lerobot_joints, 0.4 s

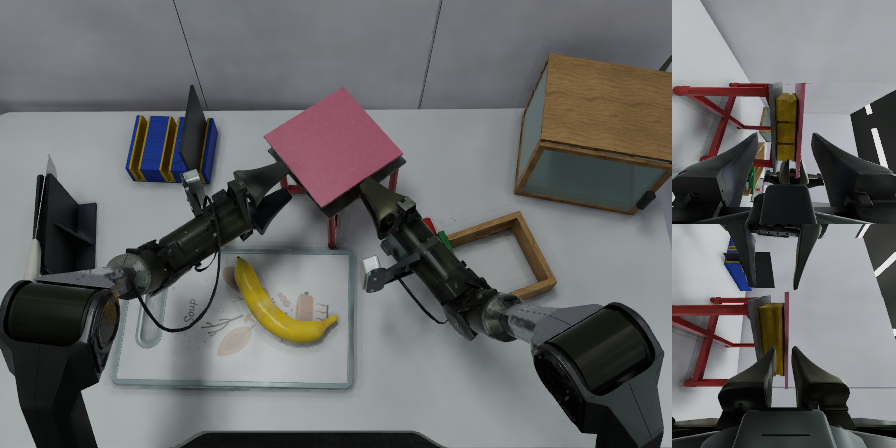R joints 31 119 -48 -7 -65 -88, 427 -24 179, 80 60 0, 0 0 100, 19. L joints -5 118 -52 50 -68 -109, 446 106 162, 63 -77 -8, 5 -6 100, 68. Camera 5 4 999, 41 2 -91, 2 -100 -2
{"right_j1.pos": 31.2, "right_j2.pos": 119.0, "right_j3.pos": -48.2, "right_j4.pos": -7.5, "right_j5.pos": -65.1, "right_j6.pos": -87.9, "right_grip.pos": 19, "left_j1.pos": -5.4, "left_j2.pos": 118.4, "left_j3.pos": -52.5, "left_j4.pos": 49.8, "left_j5.pos": -67.9, "left_j6.pos": -109.4, "left_grip.pos": 68}

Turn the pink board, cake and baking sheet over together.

{"right_j1.pos": 29.8, "right_j2.pos": 109.2, "right_j3.pos": -34.2, "right_j4.pos": -8.6, "right_j5.pos": -66.5, "right_j6.pos": -87.9, "right_grip.pos": 20, "left_j1.pos": -10.6, "left_j2.pos": 124.2, "left_j3.pos": -61.2, "left_j4.pos": 45.3, "left_j5.pos": -67.6, "left_j6.pos": -109.7, "left_grip.pos": 69}
